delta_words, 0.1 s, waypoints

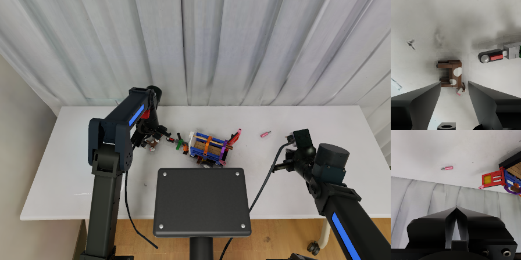R 292 641 312, -10 64 76, -98 7 -19, 0. L -165 797 458, -2 100 -4, 84 -1 -55, 39. Camera 852, 0 85 52, 100 0 0

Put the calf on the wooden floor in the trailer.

R up 1 near 1 tipaway 0 L right 1 down 6 tipaway 0 open 1
